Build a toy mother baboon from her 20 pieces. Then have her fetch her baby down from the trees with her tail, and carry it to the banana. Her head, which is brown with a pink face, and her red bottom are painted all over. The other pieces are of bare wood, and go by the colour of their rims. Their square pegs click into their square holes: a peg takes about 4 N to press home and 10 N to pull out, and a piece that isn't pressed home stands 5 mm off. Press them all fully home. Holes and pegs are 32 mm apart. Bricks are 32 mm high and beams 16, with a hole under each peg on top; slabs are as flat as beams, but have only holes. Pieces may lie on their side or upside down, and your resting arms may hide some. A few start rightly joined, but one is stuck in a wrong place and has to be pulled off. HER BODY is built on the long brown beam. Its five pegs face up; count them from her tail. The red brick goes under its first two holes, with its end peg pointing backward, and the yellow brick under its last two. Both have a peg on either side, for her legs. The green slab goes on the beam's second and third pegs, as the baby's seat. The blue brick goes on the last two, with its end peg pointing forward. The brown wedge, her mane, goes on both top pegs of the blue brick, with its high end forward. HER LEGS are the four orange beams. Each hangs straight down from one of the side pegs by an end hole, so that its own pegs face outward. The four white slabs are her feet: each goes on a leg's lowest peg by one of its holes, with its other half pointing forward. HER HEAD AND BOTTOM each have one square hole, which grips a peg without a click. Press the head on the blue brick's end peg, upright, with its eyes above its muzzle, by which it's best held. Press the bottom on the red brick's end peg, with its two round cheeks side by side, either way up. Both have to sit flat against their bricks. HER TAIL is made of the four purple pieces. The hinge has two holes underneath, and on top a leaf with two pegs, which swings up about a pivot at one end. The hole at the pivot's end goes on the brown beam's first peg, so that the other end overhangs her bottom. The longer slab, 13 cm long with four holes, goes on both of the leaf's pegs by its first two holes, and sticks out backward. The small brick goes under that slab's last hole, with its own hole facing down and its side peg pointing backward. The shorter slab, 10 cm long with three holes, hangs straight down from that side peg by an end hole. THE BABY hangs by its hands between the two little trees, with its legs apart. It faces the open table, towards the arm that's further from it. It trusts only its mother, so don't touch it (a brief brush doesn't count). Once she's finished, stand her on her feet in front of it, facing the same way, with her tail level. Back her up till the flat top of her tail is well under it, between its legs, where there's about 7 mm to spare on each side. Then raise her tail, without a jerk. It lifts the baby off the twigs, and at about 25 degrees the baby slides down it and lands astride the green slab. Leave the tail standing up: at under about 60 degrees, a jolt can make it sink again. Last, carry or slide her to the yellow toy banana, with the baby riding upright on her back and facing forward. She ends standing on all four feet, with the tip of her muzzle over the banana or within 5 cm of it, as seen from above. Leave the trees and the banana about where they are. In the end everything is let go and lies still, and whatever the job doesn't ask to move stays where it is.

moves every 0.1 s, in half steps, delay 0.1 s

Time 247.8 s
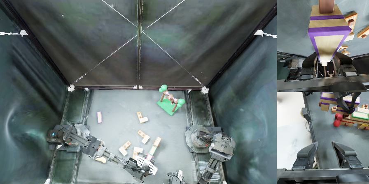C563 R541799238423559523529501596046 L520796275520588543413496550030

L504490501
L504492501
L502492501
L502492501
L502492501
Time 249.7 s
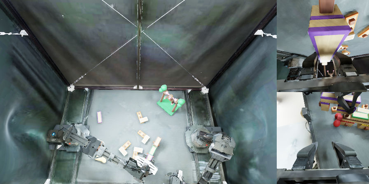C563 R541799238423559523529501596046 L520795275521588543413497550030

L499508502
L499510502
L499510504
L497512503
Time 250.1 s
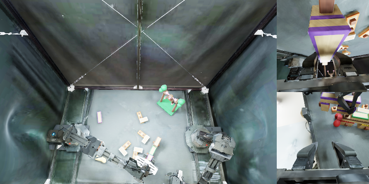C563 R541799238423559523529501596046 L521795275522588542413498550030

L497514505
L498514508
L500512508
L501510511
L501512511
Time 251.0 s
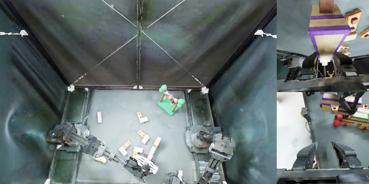C563 R541799238423559523529501596046 L521795276522588542413498549030

L497518503
L497518503
L497518503
L497516503
L497516503
L497516503
L497516503
L497516503
L497514503
L497514503
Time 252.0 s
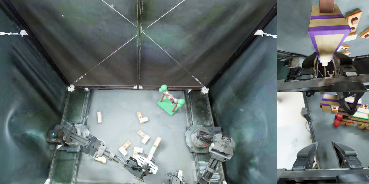C563 R541799238423559523529501596046 L521796276522588542413498550031

L499510502
L499508502
L498510501
L498508499
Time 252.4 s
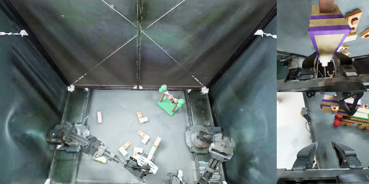C563 R541799238423559523529501596046 L521797276522588543413497550031

L500504500
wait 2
L498506499499500504490
L494508500
L496504501501500504490
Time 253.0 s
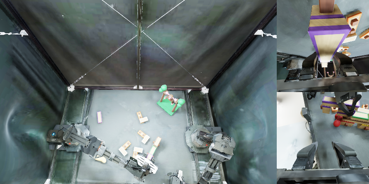C563 R541799238423559523529501596046 L520799276520588543413496549031

L496498501
L496500501
hold
hold
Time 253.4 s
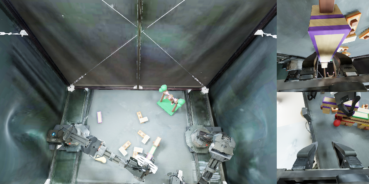C563 R541799238423559523529501596046 L520799276520588543413495550031

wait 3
L495506497
L493512494499502504490
L494516492
L492518492498502506490
L491522494
L491526494
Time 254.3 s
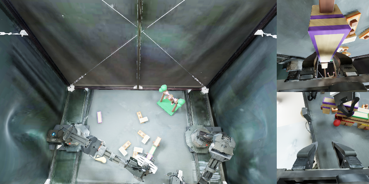C563 R541799238423559523529501596046 L520799277520588543414494550031

L491528494
L491530494
L491528494
L491526494
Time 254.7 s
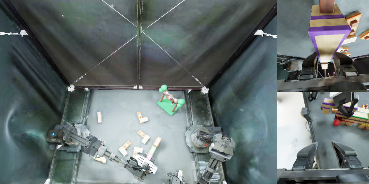C563 R541799238423559523529501596046 L520800276520588543414494551030

L491526494
L491526494
L493518494
L495510495499500502490
L497506495
L497506495
L497508495
L497506495
L497508495
L497506495
L497506495
L497508495
L497506495
R500500500500500500505 L497506495500500500517
R500500500500500500506 L497506495500500500517
L497506495500502500514
L501496496
L502494499
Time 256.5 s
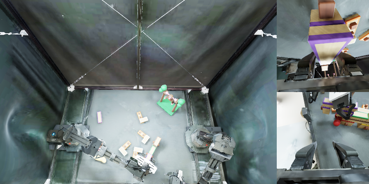C563 R541799238423559523529501596051 L519802276518588543414493551046

L502494499
L502492499
L502490499
L502490501
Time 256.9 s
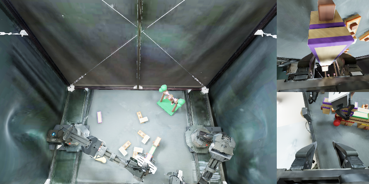C563 R541799238423560524530501595051 L519802276519588543414493551046

R502490509494508498500 L501486498
R504478517490516499500 L501484496
R514452541480534499500 L498470493
R522432559471550499500 L499458489
R538422576465566493500 L498432483
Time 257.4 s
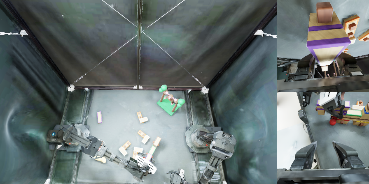C563 R545791245430564532549511586051 L518800276517588544414492550046

R550420587460576487500 L496416474
R542436583459582483500 L486400459497504495500
R529450572462582480500 L475390446497506495500
R493474558466584479500 L457396429497514495500
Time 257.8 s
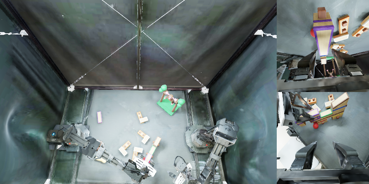C563 R551782260457579544585519550051 L514786269519588544415492552046

R464488551470586480500 L442404415497520495500
R437504552472588482500 L433428416499524498500
R422512552472588482500 L429456424500524500500
R412516560471586484500 L445482450501520502500
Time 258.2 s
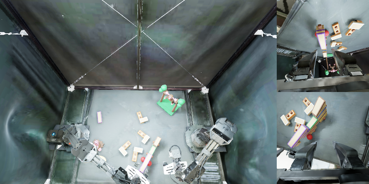C563 R543782269487589545599513504051 L504776255525588541422494562046

R409516565471586486500 L461492467501516502500
R419522564473574491500 L480496489502510501500
R429528560475564493500 L493496496
R452530543483544495500 L500492500
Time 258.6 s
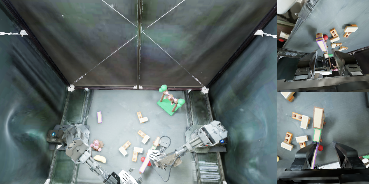C563 R529787282512594530590502457051 L499776251527588540426493567046

R467530533488530499500 L501492502
R482520514494514500500 L499492502
R488514505495508503500 L499492502
R493506502 L501492502
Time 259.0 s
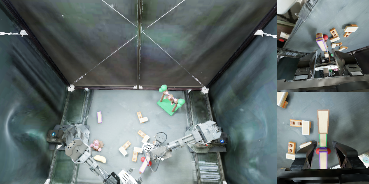C563 R526792286516596524585499447051 L499776251527588540426493567046

R496502501 L501496502
R499502504
R499502504
R499502504
R499502504
R499502504
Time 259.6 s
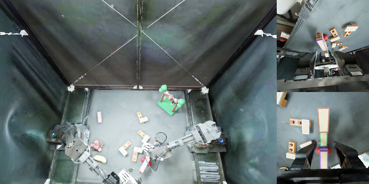C563 R525792286516596523584500446051 L499775251528588540427493567046

hold
hold
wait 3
R501516502
R503534505
